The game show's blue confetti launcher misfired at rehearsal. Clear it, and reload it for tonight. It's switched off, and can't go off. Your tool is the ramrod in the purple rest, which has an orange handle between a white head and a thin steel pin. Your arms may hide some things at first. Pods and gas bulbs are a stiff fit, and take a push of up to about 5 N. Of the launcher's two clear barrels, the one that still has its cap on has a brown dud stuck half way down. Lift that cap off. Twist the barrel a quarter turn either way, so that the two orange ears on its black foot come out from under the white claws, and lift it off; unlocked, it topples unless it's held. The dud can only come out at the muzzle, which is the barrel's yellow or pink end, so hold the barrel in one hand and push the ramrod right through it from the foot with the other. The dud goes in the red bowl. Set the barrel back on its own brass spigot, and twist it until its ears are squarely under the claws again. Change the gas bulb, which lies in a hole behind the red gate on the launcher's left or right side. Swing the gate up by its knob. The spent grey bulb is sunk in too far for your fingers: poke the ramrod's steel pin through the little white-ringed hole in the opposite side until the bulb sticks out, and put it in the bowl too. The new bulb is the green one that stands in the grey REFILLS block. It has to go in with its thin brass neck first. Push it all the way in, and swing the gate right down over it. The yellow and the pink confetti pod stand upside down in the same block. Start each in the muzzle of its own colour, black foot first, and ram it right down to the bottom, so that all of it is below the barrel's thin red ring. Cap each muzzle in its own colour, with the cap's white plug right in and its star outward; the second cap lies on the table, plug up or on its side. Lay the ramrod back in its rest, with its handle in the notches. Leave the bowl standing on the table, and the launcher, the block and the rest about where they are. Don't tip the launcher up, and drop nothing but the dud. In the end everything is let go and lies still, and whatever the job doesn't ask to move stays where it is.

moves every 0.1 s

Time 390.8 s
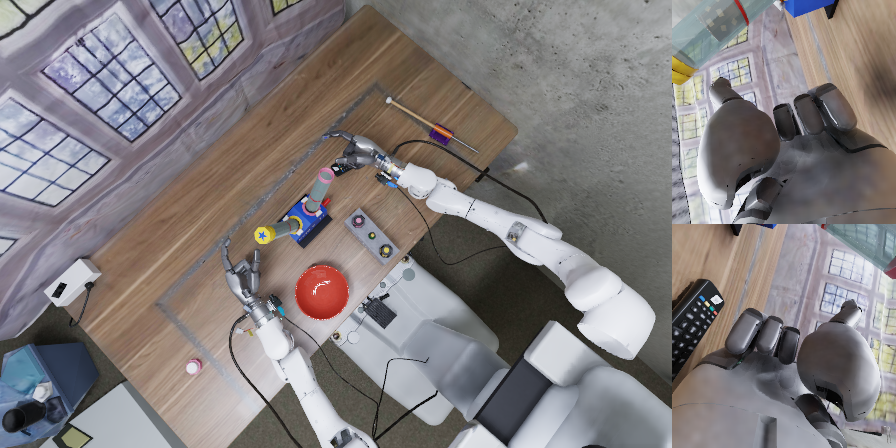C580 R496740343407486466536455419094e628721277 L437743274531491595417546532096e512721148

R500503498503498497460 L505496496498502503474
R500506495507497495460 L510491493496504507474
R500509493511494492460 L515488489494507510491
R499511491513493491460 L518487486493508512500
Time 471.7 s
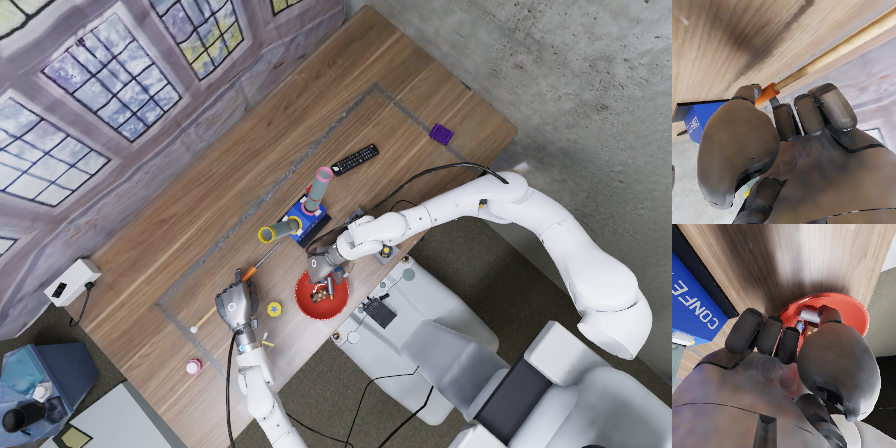C580 R496769252529594483595469491031e598697299 L432764253483585549435453560015e502708131

L488468480495504502490
L493470480495505501490
L497482485497503501490
R500485500 L508484490495504502490
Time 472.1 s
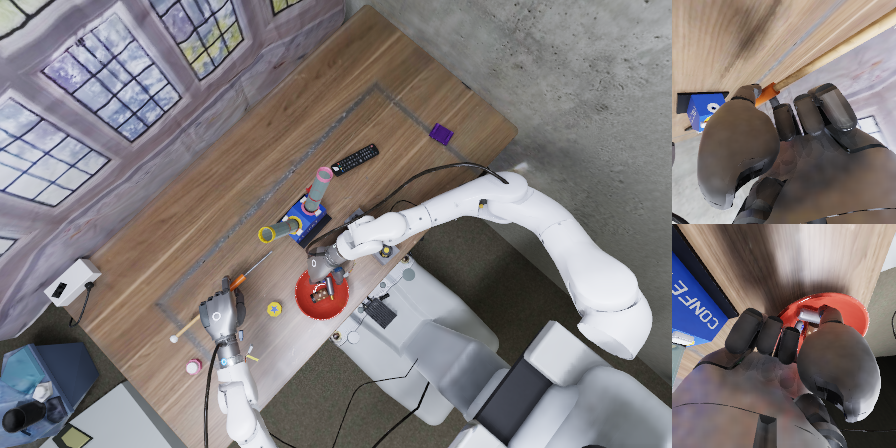C580 R496768252529594483595469491033e598696300 L428750246483588545440454566015e497700125

R500470500 L522482494493506501490
R502462508498503500507 L527481499494507502490
R505462515495507499507 L528487502495506503490
R504477514497505499500 L521499501497503501490
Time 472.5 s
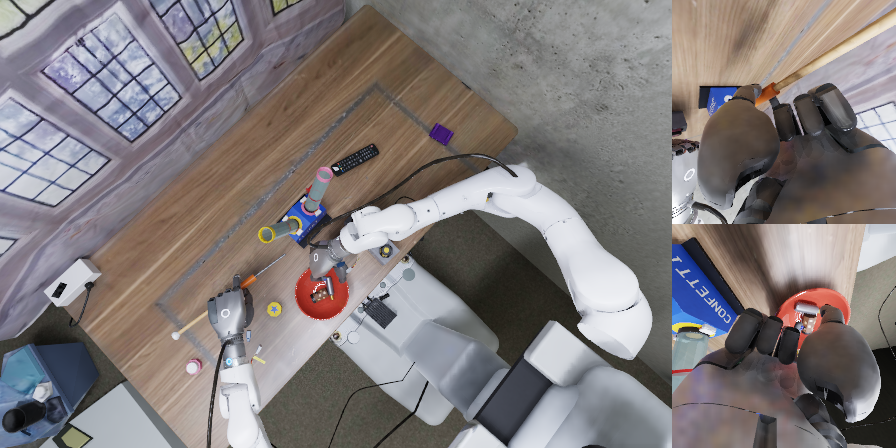C580 R498756254530593477594467488039e601694303 L436742247483590540447457574015e497695120

R506489517495507498500 L521500503497503500490
R513496521491511496500 L525501505496503500490
R517498530489515495500 L532498509496504501490
R517497528488514496500 L533499509496504501490
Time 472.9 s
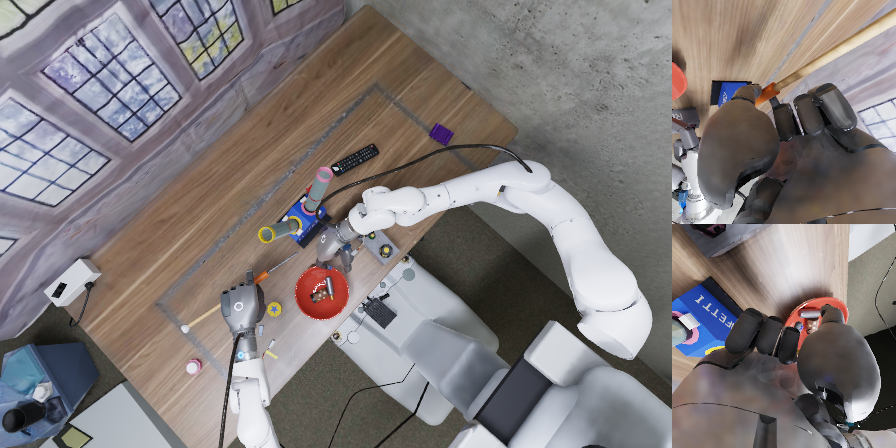C580 R503754262530587461589460479039e609693305 L445740250483592536451460578015e497694119

R517496528488514496500 L533500509496504501490
R516497529489514495500 L532500509497504501490
R516496529489515495500 L533502510497503501490
R516495529488515496500 L533503510496503501490
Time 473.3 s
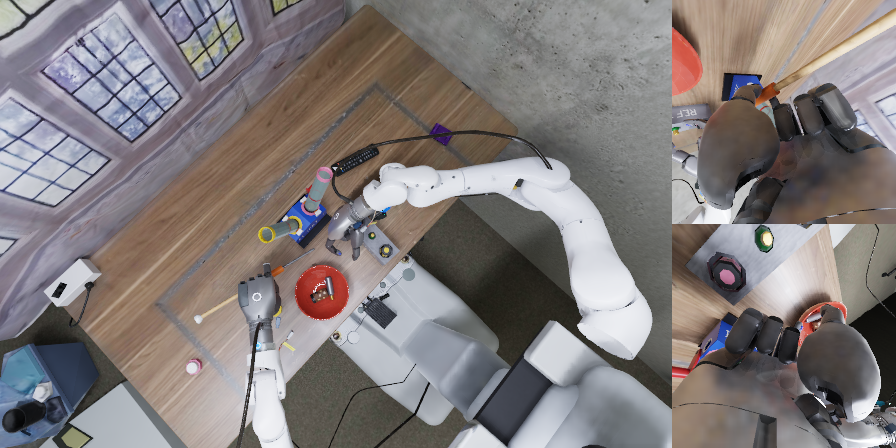C580 R508752271527578444582451471039e617692306 L455739254482592533456462581015e497694119

R517495529487515496500 L535503511497503500490
R517494529487514496500 L534501512498503501490
R517493527488514496500 L533498513498503501490
R516492526489513496500 L533497514498503501490
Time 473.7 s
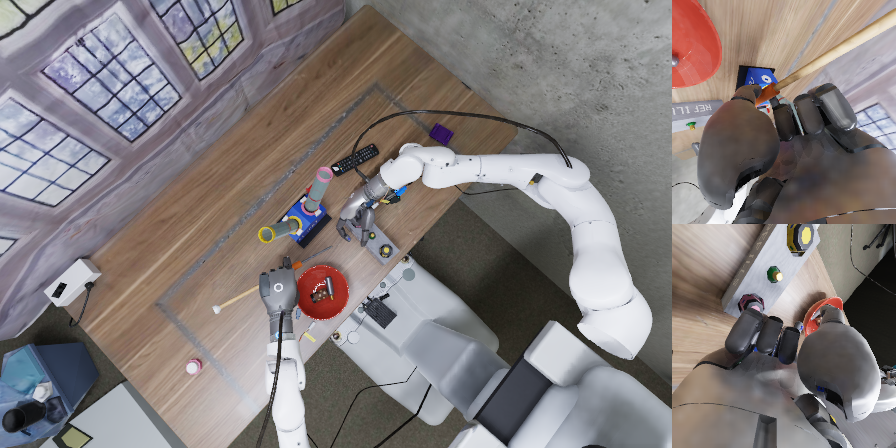C580 R515748282517563425572440466039e627690307 L468739258481594529460466585015e498697120

R515491523489512497500 L532497515499503501490
R514491521490512498500 L532497515500502501490
R514490519490511498500 L532498515500502501490
R513489517490511497500 L533498515499502501490
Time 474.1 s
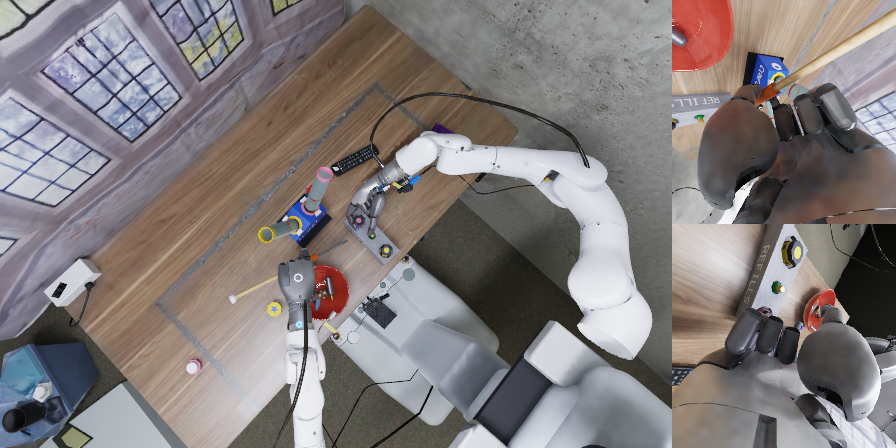C580 R520745288508552415565433465039e634688307 L478738263479594528462466586015e499700123

R512486516489511497500 L533499515499502501490
R512484515489511498500 L534498515500502501490
R510485513490510499500 L534499515500502501490
R509488511492508499500 L534499515500501501490
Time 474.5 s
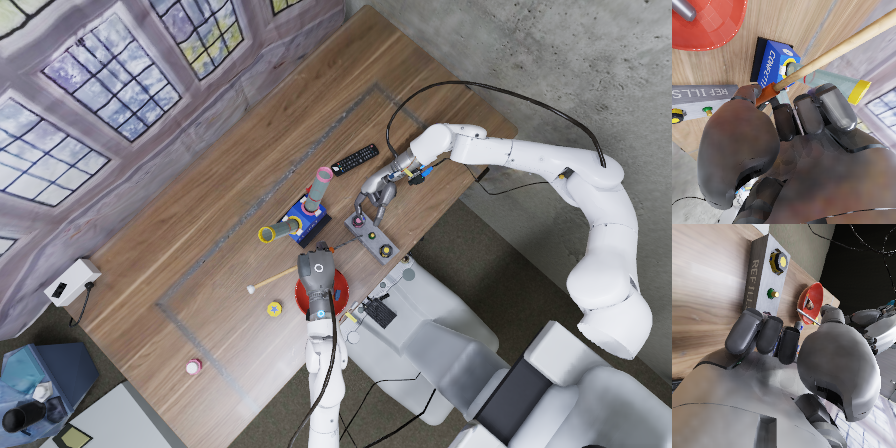C580 R524738293495537407558425468039e640685306 L490738269476594526465467588015e501707129

R505494506496505499500 L533499515500501501490
R502499504 L534499515501502501490
L534499515501502501490
L534499515500501501490
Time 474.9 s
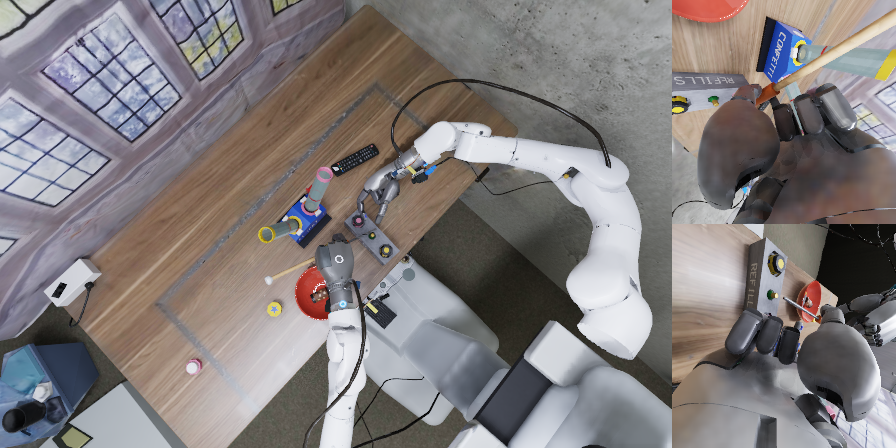C580 R525737294493535407556424467039e642684306 L501739274473593526467466588015e505712135

Re499505498 L534499515
Re499506498 L533498515500501500490
L529499512500501501490
L526499511
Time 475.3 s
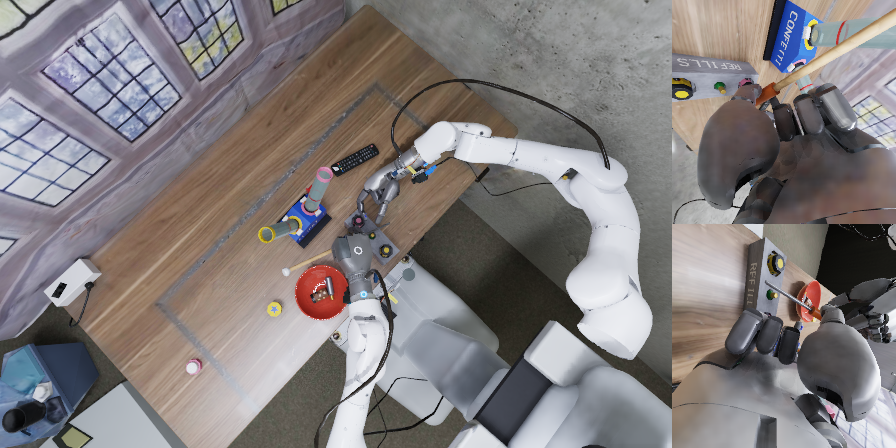C580 R525737294492535406556424467039e642685305 L511738279471592526468465588015e508718142

L517500507
L513500506500501500490
L511500505
L511500505
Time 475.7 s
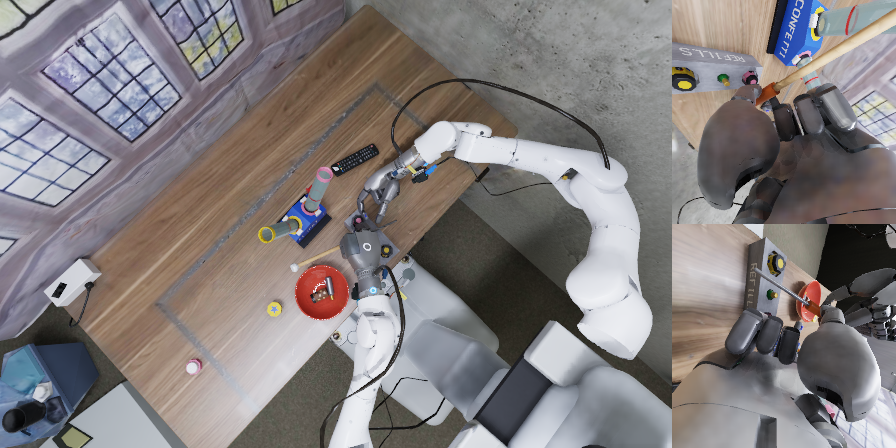C580 R525737294492535407556424467039e642685305 L515738280470592526469465589015e510719145

L510500504
L508500504
L508501504
L508501504500501500490
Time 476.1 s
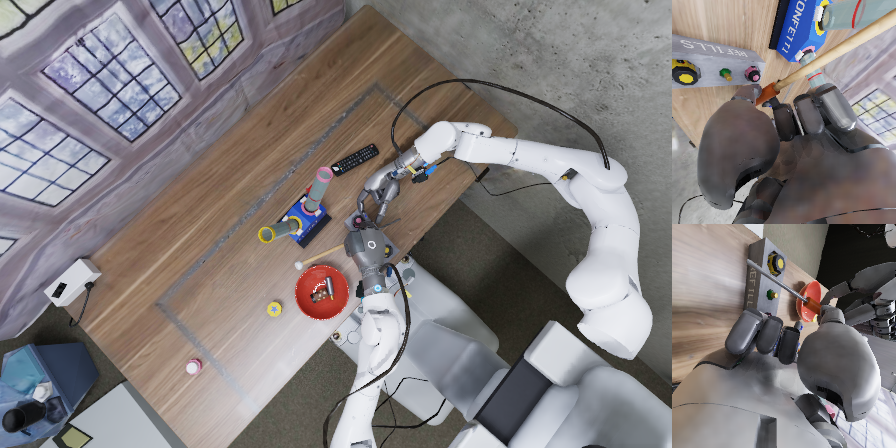C580 R525737294492535407556424467039e642685305 L518738282471592526469465589015e512720147

L508501503
L509500504
L509500504
L506500503
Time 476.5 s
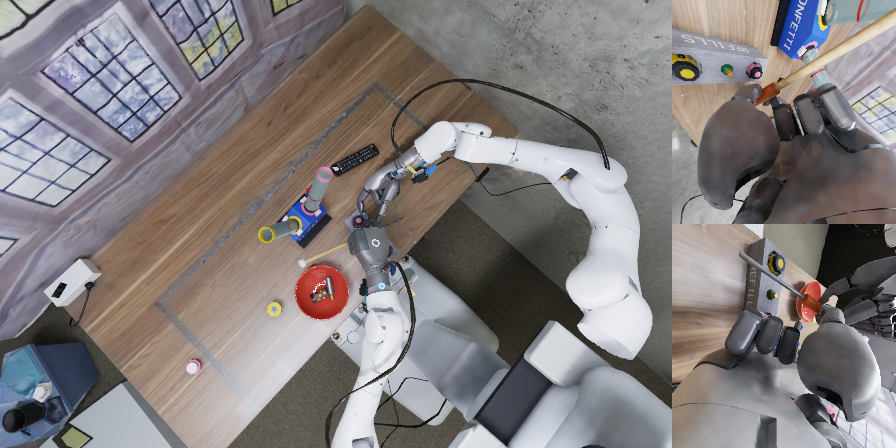C580 R525737294492535407556424467039e642685305 L520738283471592526470465589015e512721148

L503501501
hold
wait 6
R499502493
R497504487499500499500
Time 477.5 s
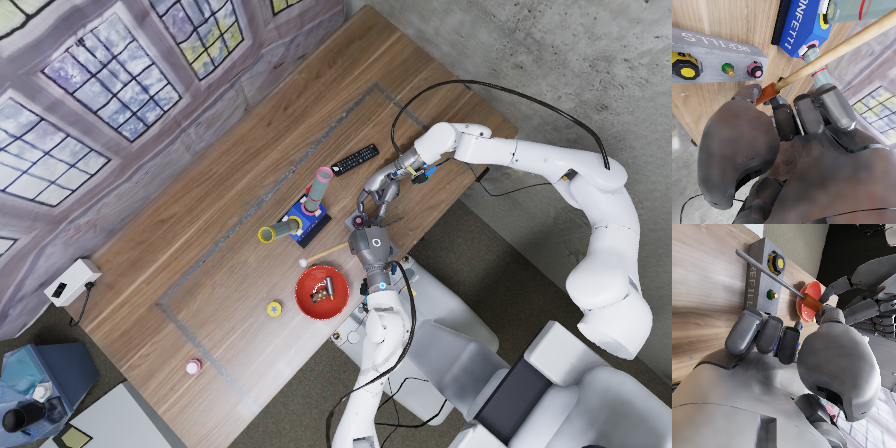C580 R525737293492535407556424467040e642686305 L521738283471592526470465589015e513721148

R498505483
R498504485
R499503490
R499502492
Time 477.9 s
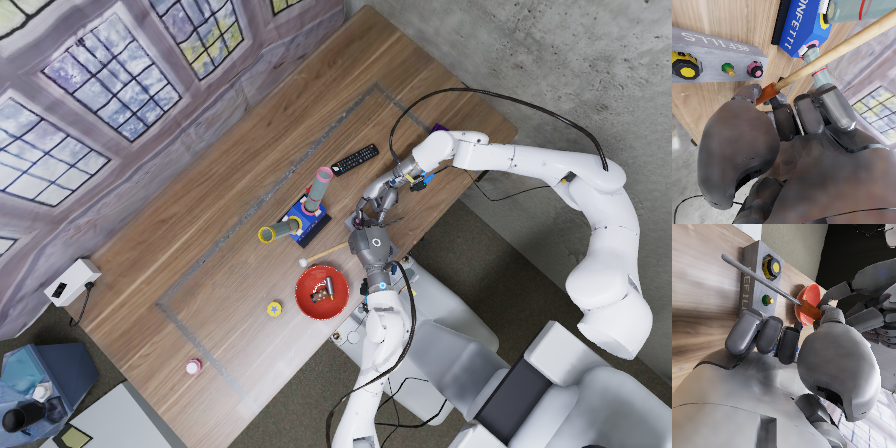C580 R524739289493534406555423468040e642686305 L521738283471592526470465589015e513721148

R499502492
R500501493
R500502493
R499502493
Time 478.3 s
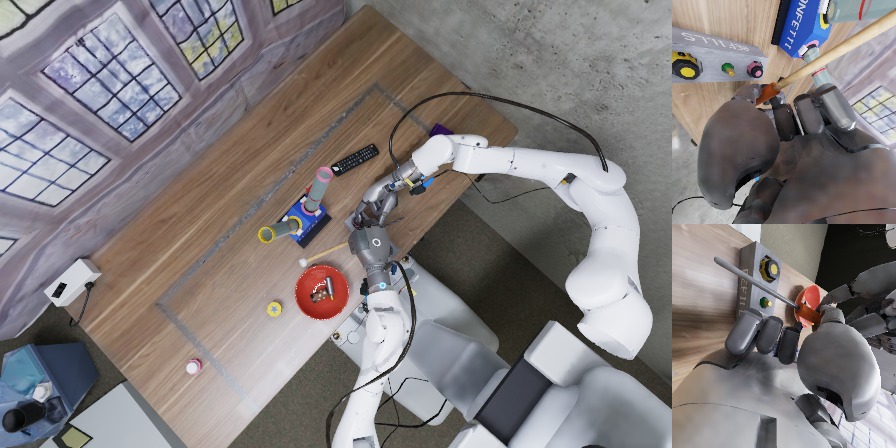C580 R524740287493534406555423468040e643687304 L521738283471592526470465589015e513721148

R499502493
R499501493
R500501495500500500460
R500500497500500500460
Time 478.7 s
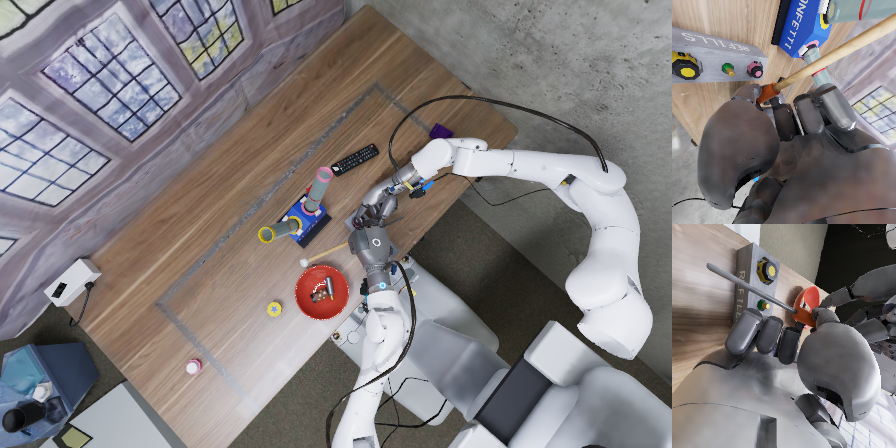C580 R524740285493534406556423468016e643687304 L521738283471592526470465589015e513721148

R500500499500500500486
R500500499500500500486
R500500499500500501486
hold
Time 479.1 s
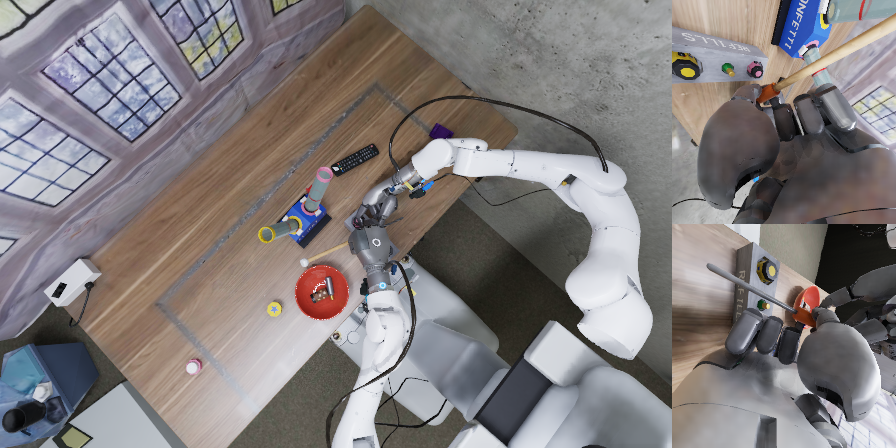C580 R524740285493534406556423468016e643687304 L521738283471592526470465589015e513721148

hold
hold
hold
L500500500500500501525
L500500500500500501525
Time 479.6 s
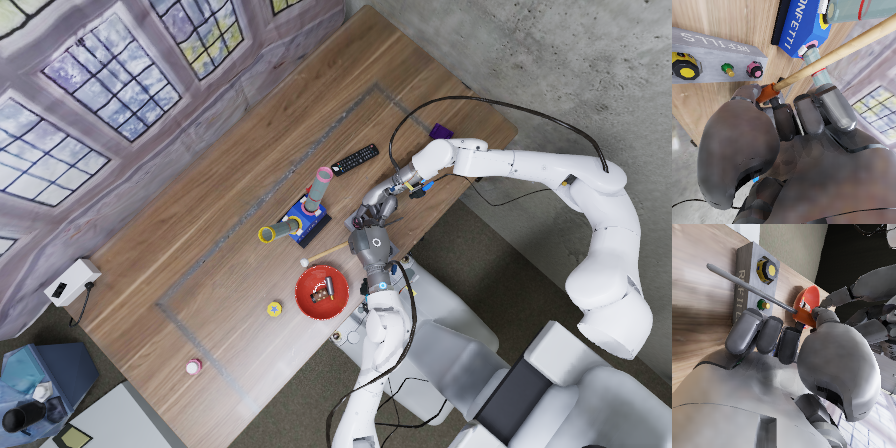C580 R524740285492534406556424468016e643687304 L521738283470592526470465589016e513721148

L501500500500500500519
hold
hold
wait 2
L503490497
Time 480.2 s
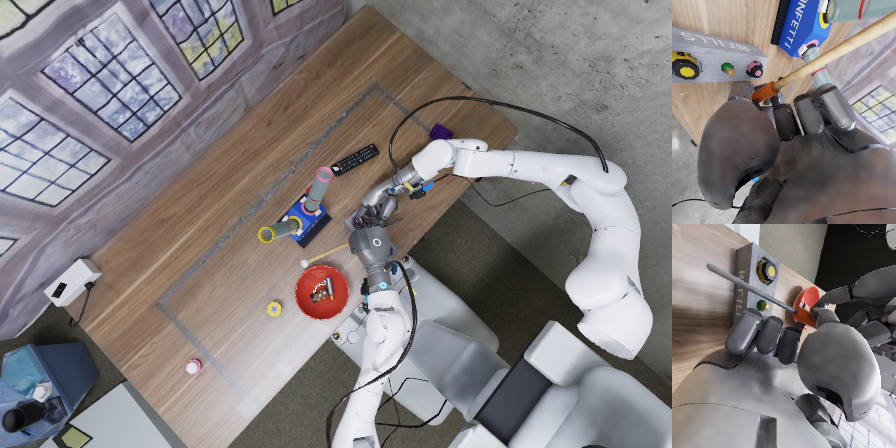C580 R524740284493534406556424468016e643687304 L521738283470592526470465589035e513721149

L506479494
R500499512 L508473494
R501498523 L505472496
R499492530502502499490 L500480499
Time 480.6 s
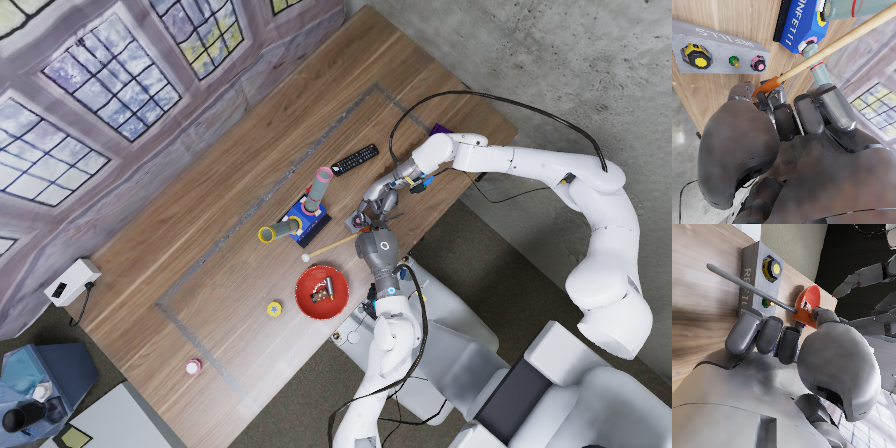C580 R525740288493534406556423468016e643687304 L525732280471593525470467589035e513722149

R497486529502503499490 L497488502
R495478528503503499490 L496495502
R493473529504504499490 L496496502
R493471527505504499490 L496496502
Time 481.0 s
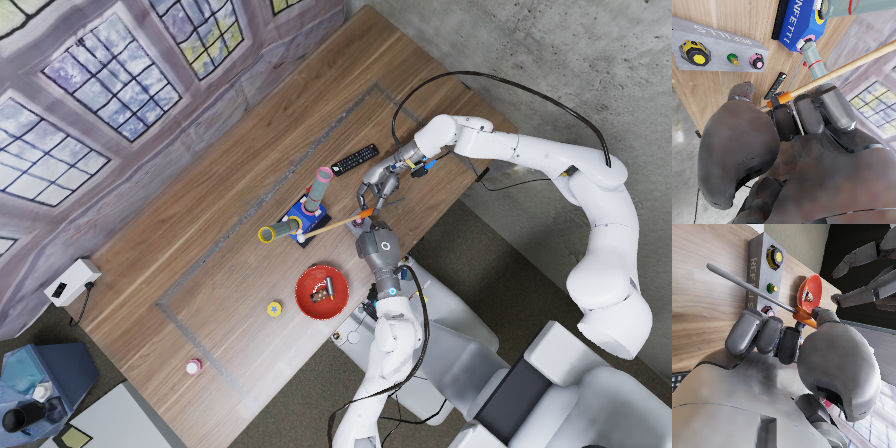C580 R523732300489537408552423463016e640683307 L525730280471592526470466589035e513722150

R493470527505504499490 L496496502
R493470526504504499490 L497497502
R493473524504504499490 L498498501
R495476524504504499490 L499503502499500496500
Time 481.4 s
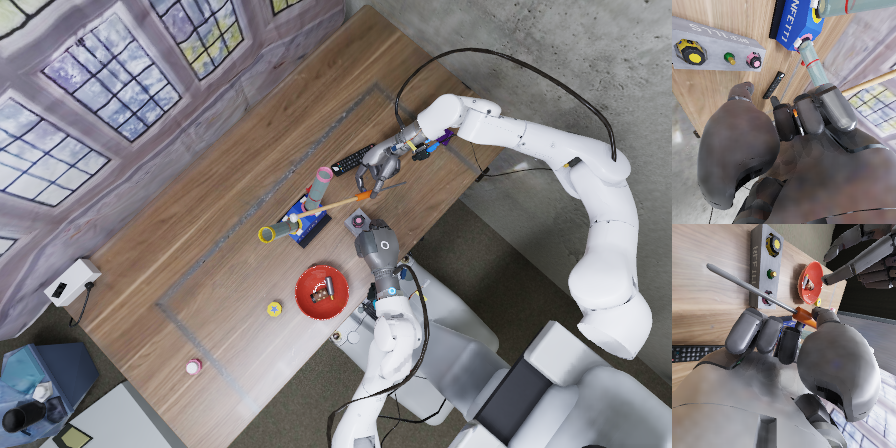C580 R521722309485542410549424456016e638678309 L525729280472592526470466589035e512721150

R497478524504504498490 L500508502497501491500
R499480527505506498490 L498512504497502486500
R501481528506506498490 L496514506497502483500
R504485529506507498490 L493517505496501482500
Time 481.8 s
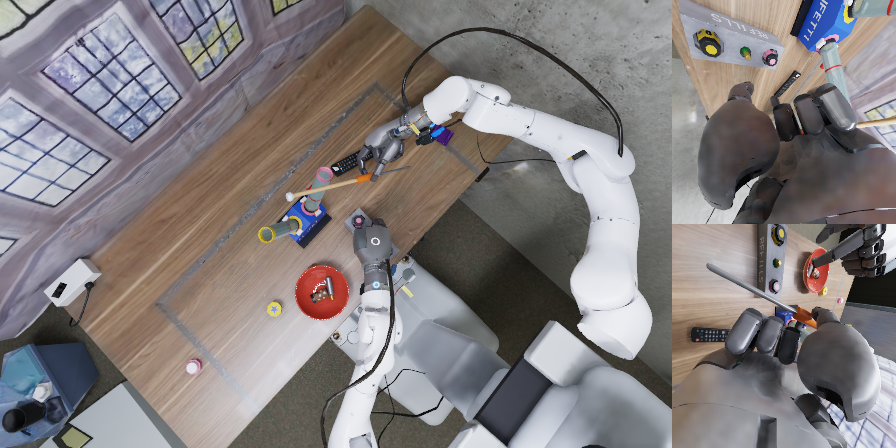C580 R521715319480548415543426448016e637674311 L526734282494597522467477592035e511721151

R506486529506507498490e501494501 L493518505495501482500
R509493531507508497490e504495500 L494517505496501482500
R510495528507508497490 L495516506496502482500
R513502527507509496490 L495518505496502484500
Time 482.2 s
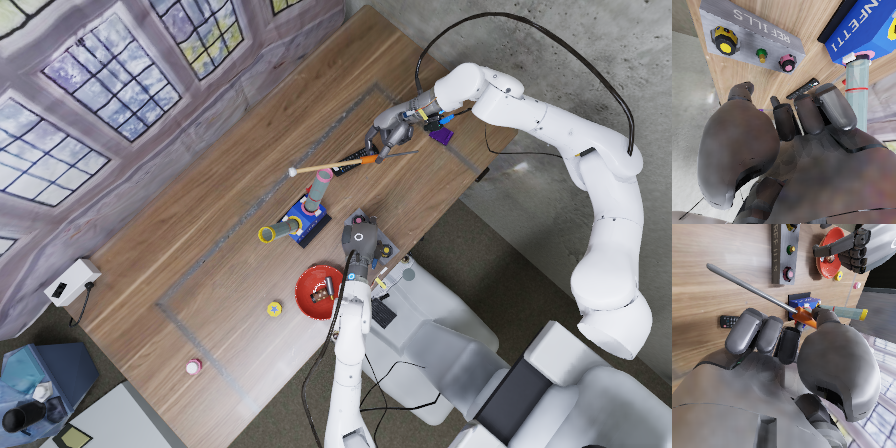C580 R525713330473557422533429437016e639671311 L526741283521596516466492594035e510720152

R514503526508508496490 L495519506497501485500
R516508525508508496490 L497520505498500490500
R517511523507508497490 L497521503498500494500
R518512522506508497490e511504494 L500518502499501496500
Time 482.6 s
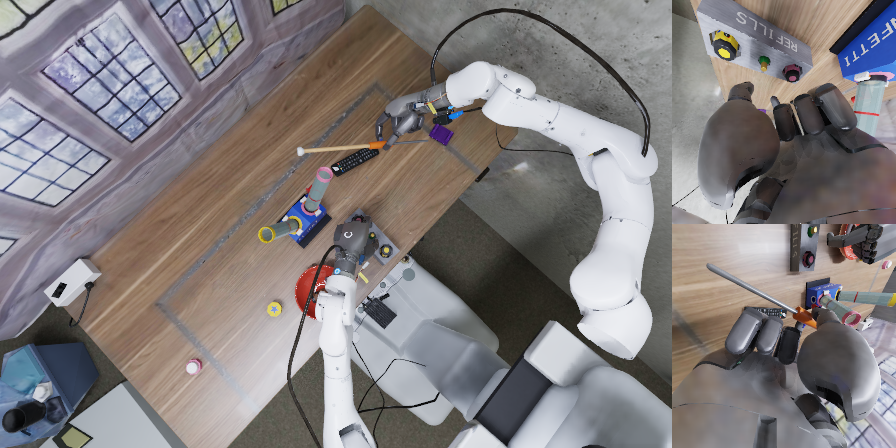C580 R531716341468566432522435427016e644669310 L525748285534593513466499594035e509720153

R519512522506508496490e509507494 L501517502
R518512521506508496490 L503514501
R517512521507508496490 L504512500
R518512522507508496490 L503511500
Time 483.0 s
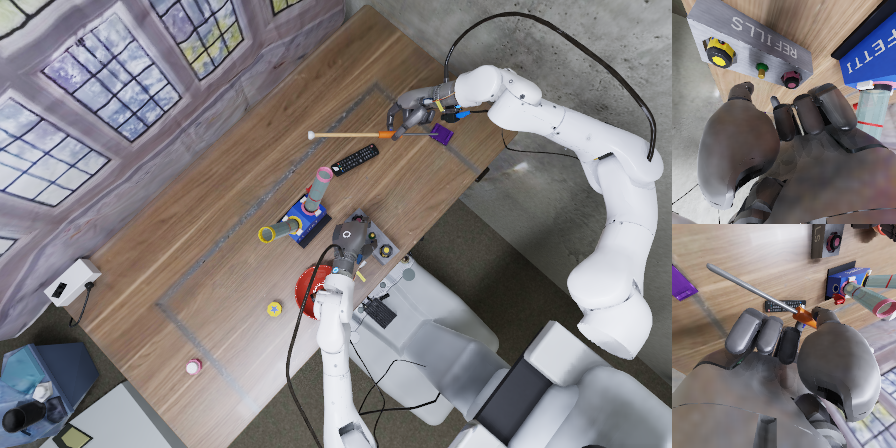C580 R538720350464573442510441420016e647670308 L525752286534593513467499594035e510720153

R518513521507508497490 L504511500
R519514521507508497490e508510494 L504511499
R520516519507508496490e506513494 L504509499
R519517515506508496490 L504507498
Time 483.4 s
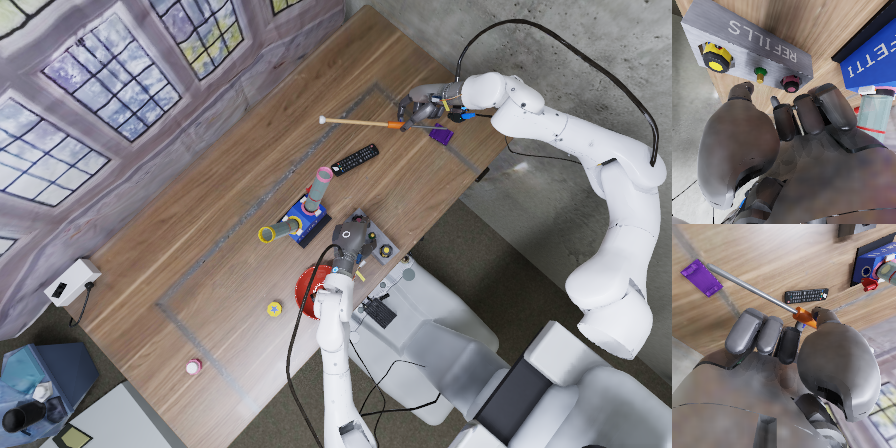C580 R545725358462580454498450414016e650673306 L525755286534593513467499594035e510720154

R520516516506508496490 L504505498
R521516517506508496490 L505504498
R522517517507508496490 L504504498
R522519514507508496490e506517491 L504504498
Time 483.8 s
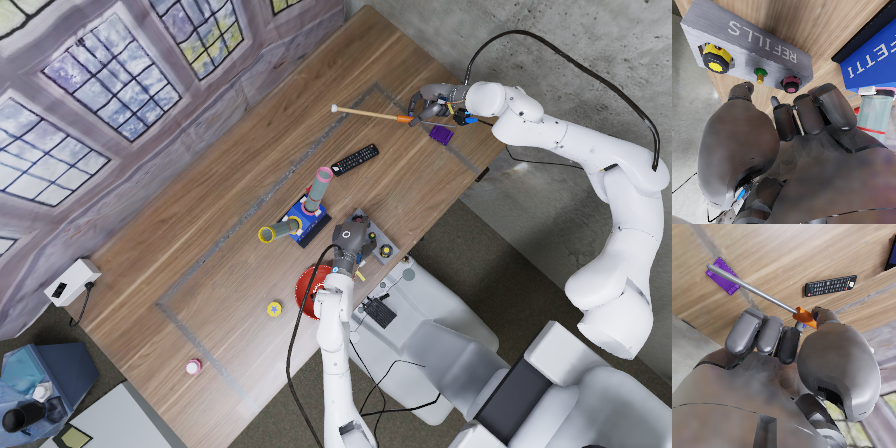C580 R552730365461585465487457410016e653674304 L525755286534593513467499594035e510720154

R521520512506508497490e505520491 L504504498
R520521508505508497490 L504504498
R522520511506508496490 L503503499
R522520509506507497490 L501501499
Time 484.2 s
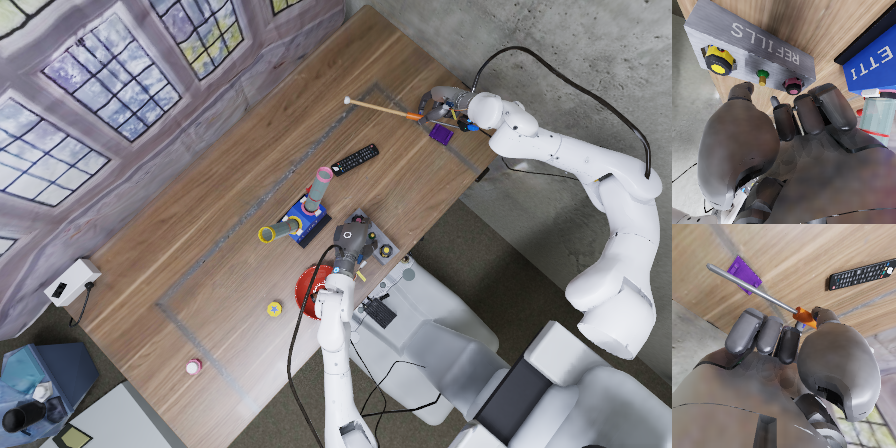C580 R561738371462590479474468409016e655681300 L526756286535593513467499594035e510720153

R522522508506507497490 L501500500
R523523506506507496490
R522523505505507497490
R522523504505507497490
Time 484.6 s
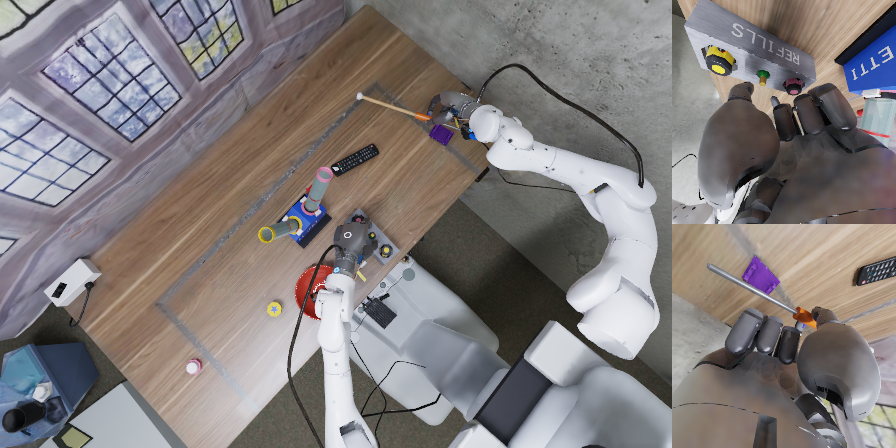C580 R570747374464593490464477410016e657688296 L526756286535593513467499594035e510721153

R523523504505507497490
R522523502505506497490
R522523501505506497490
R522523500505506497490
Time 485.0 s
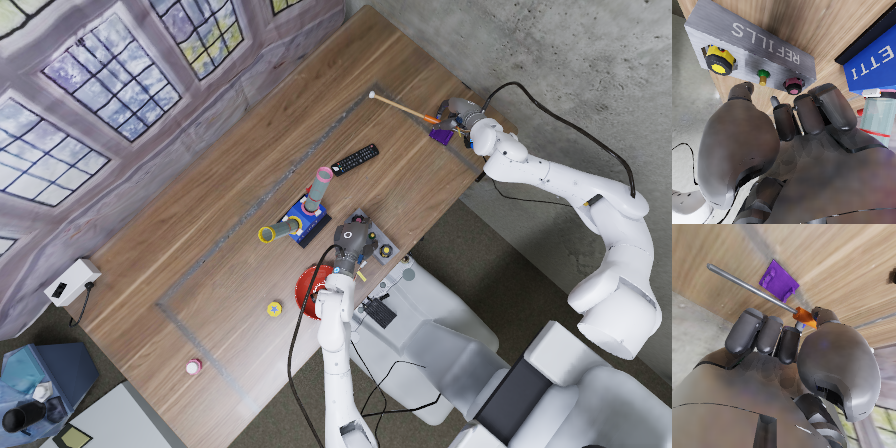C580 R579755376467595501455485412016e659695291 L526756286535593513467499594035e510721153

R521523499505506497490
R518520499504505498490
R516518498503504498490
R510510500502503498490
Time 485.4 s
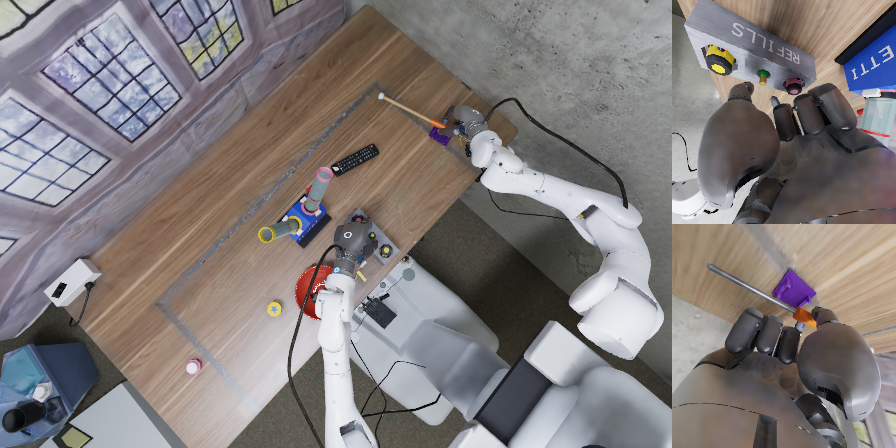C580 R585762375470595507450491414016e660701286 L526756286535593513467499594035e510721153

R509508500501503499490
R508507502502503499490
R507506501
R507507500501501499490
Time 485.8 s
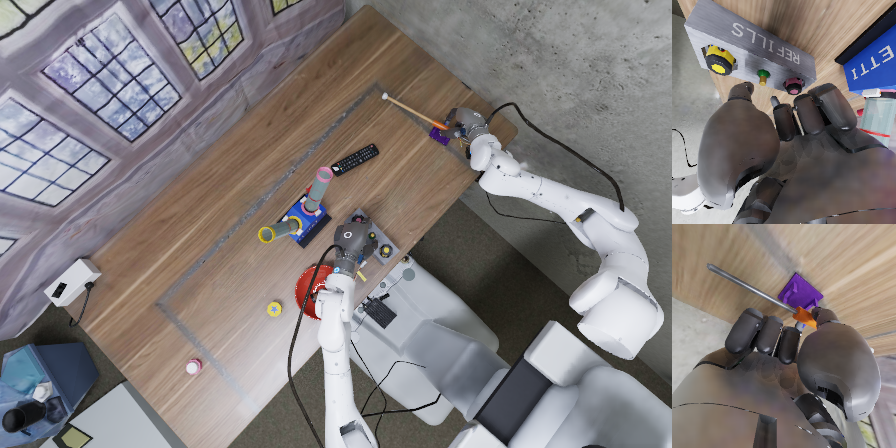C580 R587765375471595510447493415016e659703284 L526756286535593513467499594035e510721153

R507506500502501499490
R507505501
R505505500501502499490
R506504501
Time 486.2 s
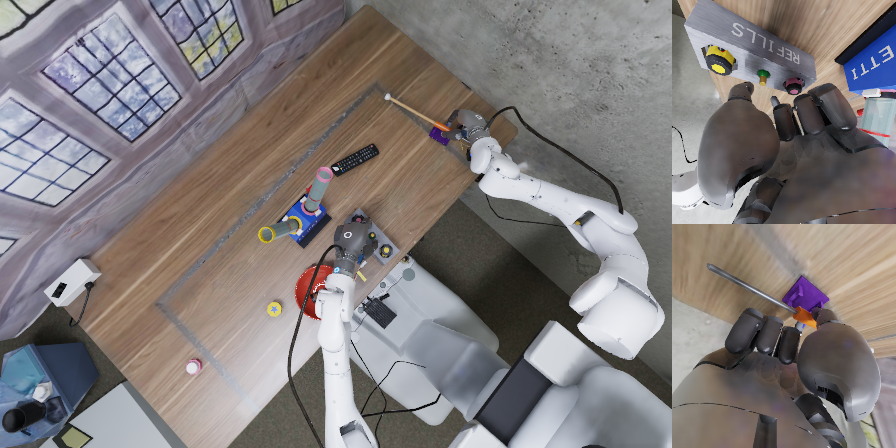C580 R589767375472595512446495416016e660704283 L526756286535593513467499594035e510721153

R505505501501502499490
R506504502
R504503501
R502501501
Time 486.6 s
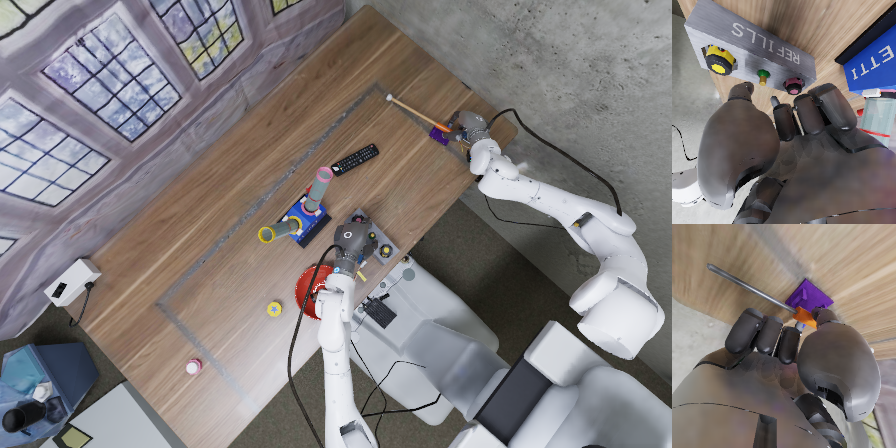C580 R591768375473596512445495417016e660705282 L526756286535593513467499594035e510721153

hold
hold
R501504502502501500490 L502508501499500499500
R502508502 L505515501
R501511499 L506519502
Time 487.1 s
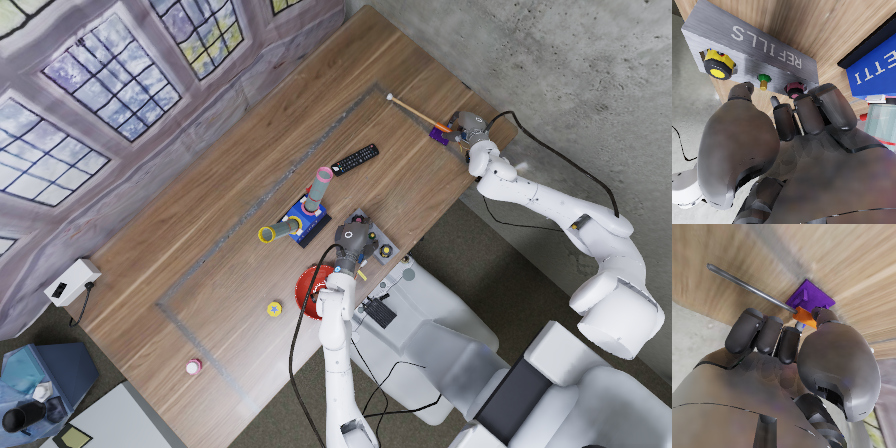C580 R591770376473595514444496417016e659706281 L527759286535593512467500594035e511721154

R501509500 L507518502
R501508501 L505512501500500499463
R500507501 L503505500500500499463
R500505501 L500501500500499500491
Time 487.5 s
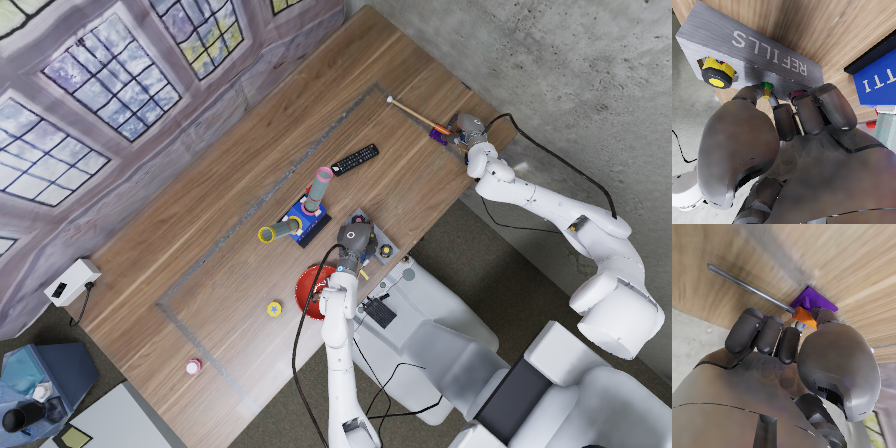C580 R591773376473595514444496417016e659707280 L528763286536593512467500594009e512722154

R499504501 L500500500500500500494
R500502501 L500500500500500500494
L499500500500500500494
L499490500
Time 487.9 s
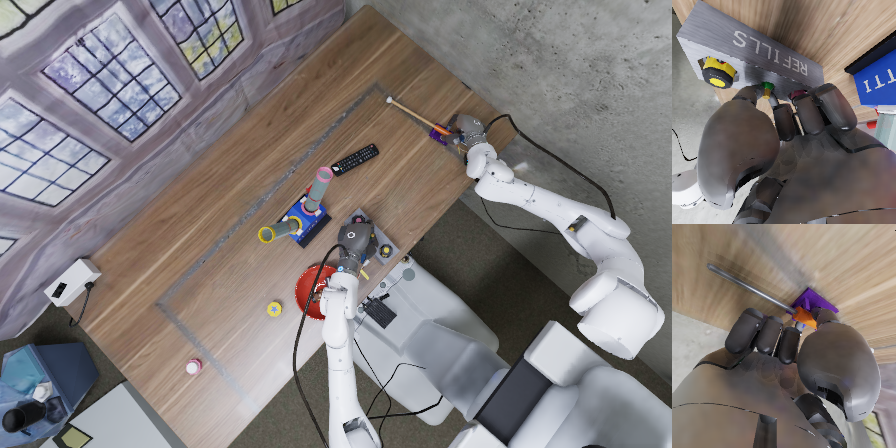C580 R591774376473595514444496417016e659708280 L529763286536593512467501594009e512722154

L499479500
L499471501
L497473502
L496476502
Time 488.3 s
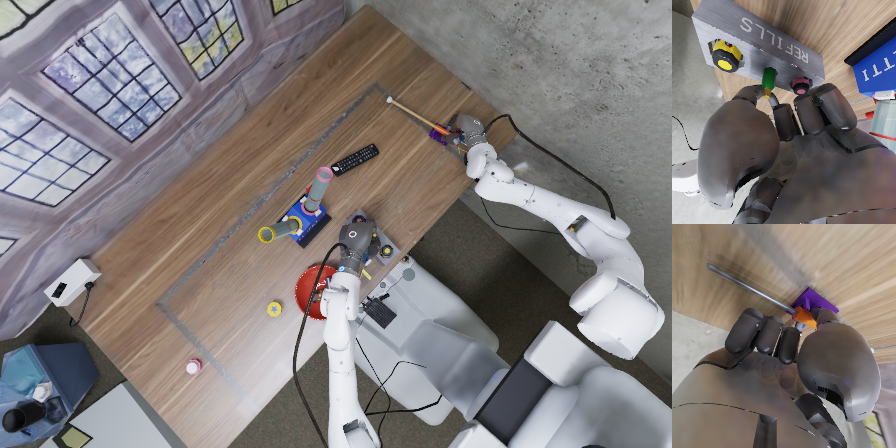C580 R591774376473595514444497417016e659708280 L530756286536592511467502594008e512721154

L496479503
L495485503
L495487503
L495487503
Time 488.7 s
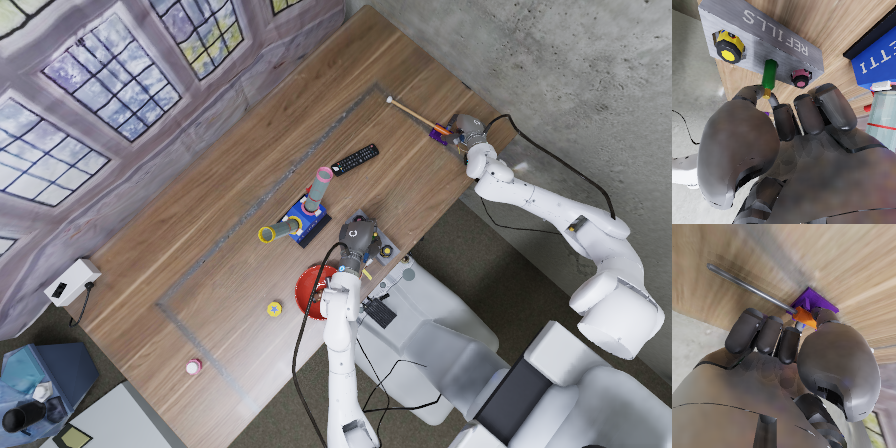C580 R591774376473595514444497417016e658708280 L530751286536592511467502594008e511721154

L495486503
L495486503
L496486503
L496486504
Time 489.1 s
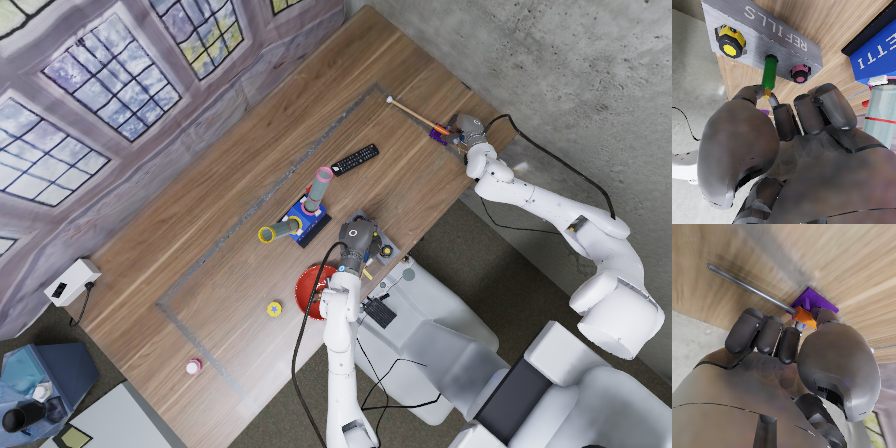C580 R591774376473595514444497417016e658708280 L529749285536593511467502594008e511721155

L496489504
L496491503
L496493503
L496494503
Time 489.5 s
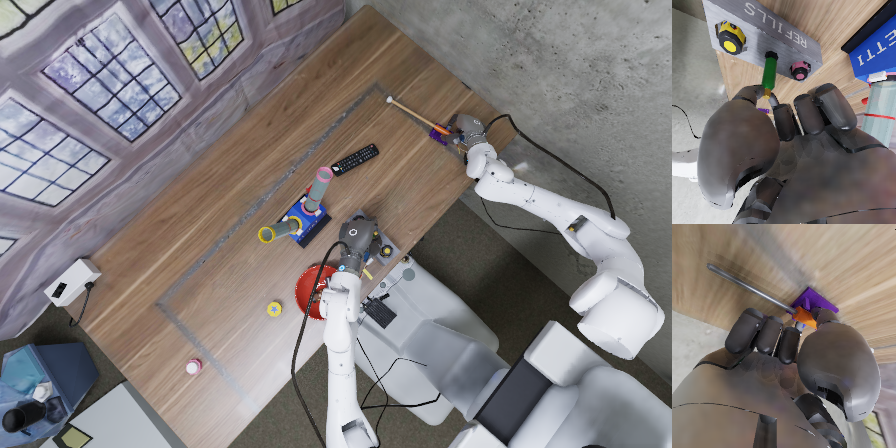C580 R591774376473595514444497417016e658708280 L529747286536592511467501594008e511721155

L496495503
L496495503
L497496502
L498497501
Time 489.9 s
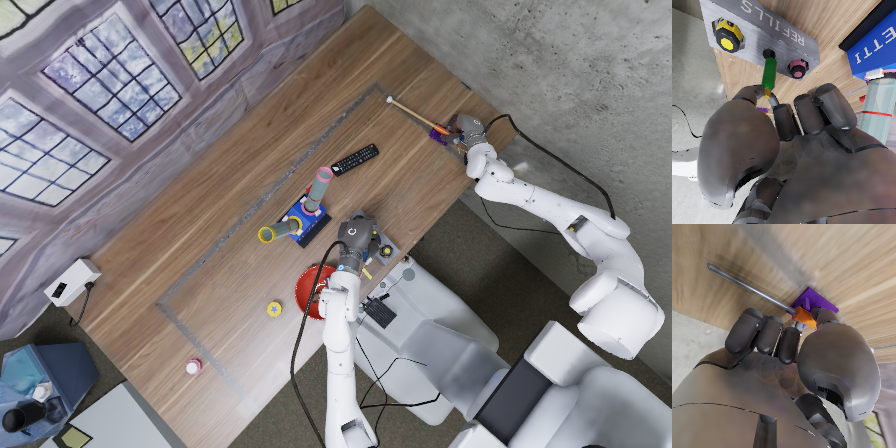C580 R591774376473595514444497417016e658708280 L529746286536593512467501594008e510721155

hold
hold
hold
hold
R500500500500501501524 L497497503503499496494
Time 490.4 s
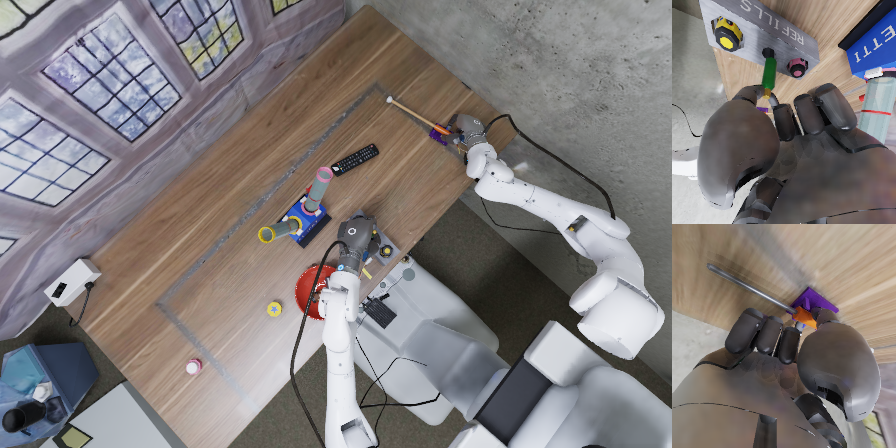C580 R591774376473595514444497417017e658708280 L528745287537592513467500594008e510721155

R500500500500501501524 L493494506506497493494
R500500500500500500518 L486493508509495489494
L486495507510495486494
R504487498 L484495507510494485494
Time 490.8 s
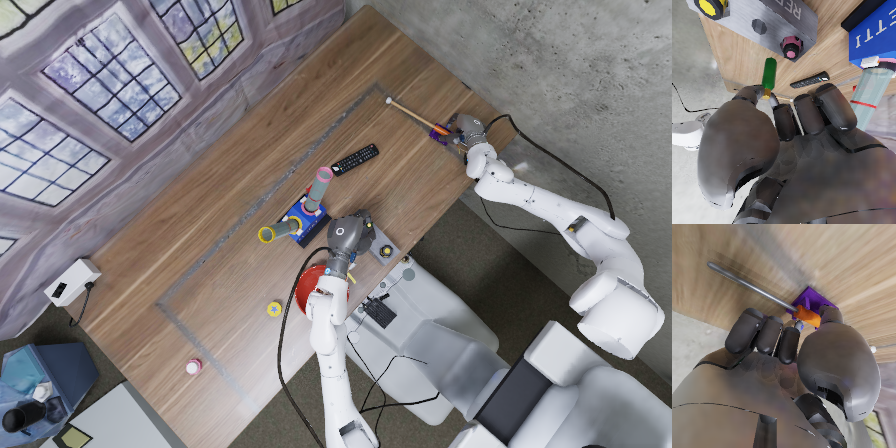C580 R591774376473595515444497418035e658708279 L524740290547584526462492592008e511721154

R507475495 L484495508510494484494
R500470490500496503510 L485495509511494484494
R491475484499492506510 L485496509511494485494
R485484480498490508505 L487497508510495486494
